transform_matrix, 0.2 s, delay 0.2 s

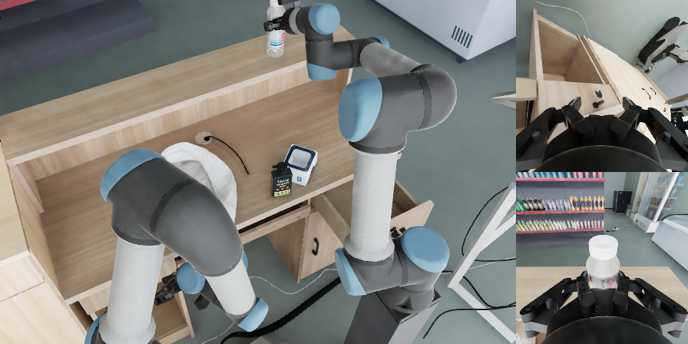R 777 -357 395, 86 0 -52, 0 -100 -1, 52. L 337 265 -27, 38 70 -60, -60 68 42, 85. Camera -332 300 1202, 57 -31 -76, -47 -88 0
right matrix: 0.515 -0.003 0.857 0.777 -0.007 -1.000 0.001 -0.357 0.857 -0.006 -0.515 0.395; gripper: 0.052
left matrix: -0.705 -0.598 0.381 0.337 -0.201 0.684 0.701 0.265 -0.680 0.417 -0.603 -0.027; gripper: 0.085

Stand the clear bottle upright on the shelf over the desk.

right matrix: 0.507 -0.003 0.862 0.784 -0.007 -1.000 0.000 -0.356 0.862 -0.006 -0.507 0.399; gripper: 0.033
left matrix: -0.705 -0.598 0.381 0.337 -0.200 0.684 0.701 0.265 -0.680 0.418 -0.602 -0.027
